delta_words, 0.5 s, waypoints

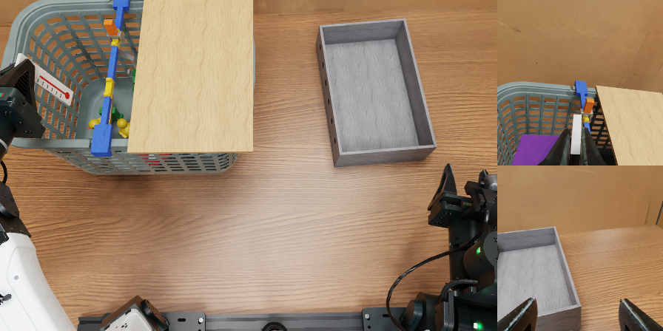R 333 670 222, 20 18 96, 98 0 -20, 53. L -315 471 310, 16 19 97, 98 -18 -12, 5. Camera 895, -3 94 34, 100 4 0

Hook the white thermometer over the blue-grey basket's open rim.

R right 0 tipaway 0 open 1 L left 100 down 59 away 36 tipnear 3 ccw 4 tipright 1 close 5
